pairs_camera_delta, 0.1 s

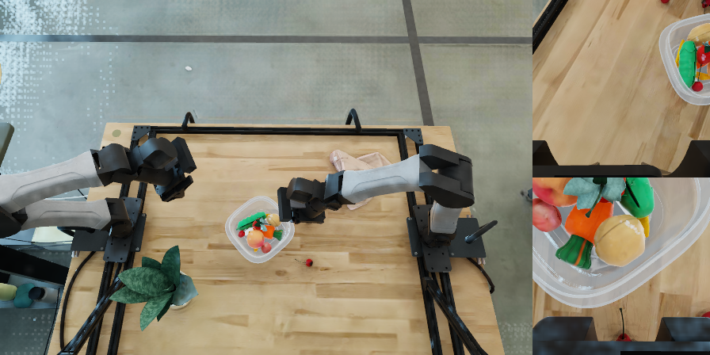R 134 128 1057, -33 41 85, -6 -91 42, 16. L -251 33 974, 46 16 87, 42 82 -38, 45. Camera 1035, -1 -42 -91

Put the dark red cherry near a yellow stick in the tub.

R: position x=+4 y=-8 z=-17 rotation rx=+0.3 ry=-1.9 rz=-1.6 grip=-16 | L: position x=+0 y=+0 z=+0 grip=-1
